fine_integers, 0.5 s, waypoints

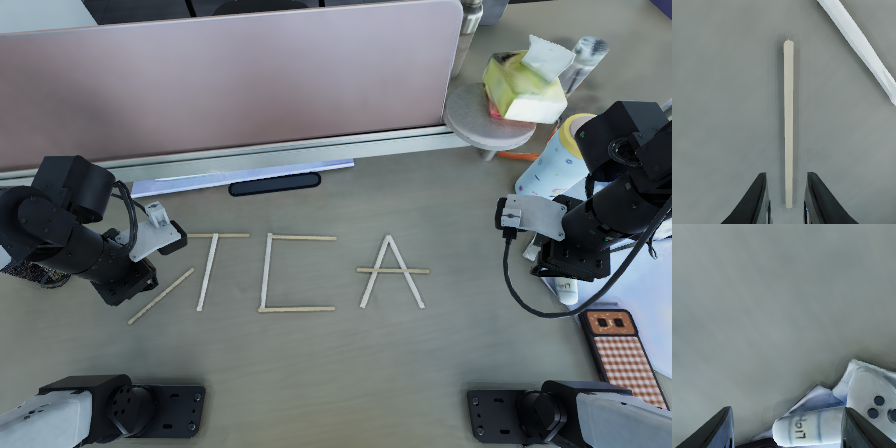R 220 -314 124, -1 0 -100, 93 -36 -1, 49. L 193 319 71, 3 1 -100, -67 -74 -3, 19. Camera 60 -3 554, 44 1 -90, 1 -100 -1
22010,-31416,12378,-25902,-17753,148,4865,19321,31920,7069,-29105,11215,-443,1901

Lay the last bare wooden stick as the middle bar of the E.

22012,-31414,12381,-25903,-17753,143,4950,18533,32451,4216,-29238,11297,153,2028
